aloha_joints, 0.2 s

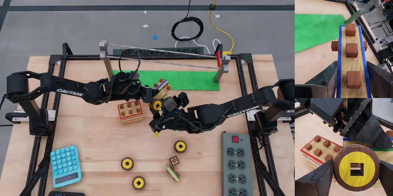R joints 8 98 61 -8 43 35, 52 -23 155, 60 62 -51, 71 -70 -2, 51. L joints 14 100 51 24 -4 -52, 126 -12 136, 28 -86 -43, -51 -51 69, 31. Camera -304 2 1023, 41 1 -91, 0 -100 -1
[0.244, 1.750, 0.884, 0.418, -0.067, -0.904, 0.39, 0.143, 1.702, 1.063, -0.140, 0.758, 0.613, 0.64]

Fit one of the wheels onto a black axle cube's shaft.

[0.244, 1.750, 0.884, 0.418, -0.067, -0.904, 0.00, 0.135, 1.717, 1.068, -0.118, 0.760, 0.602, 0.14]
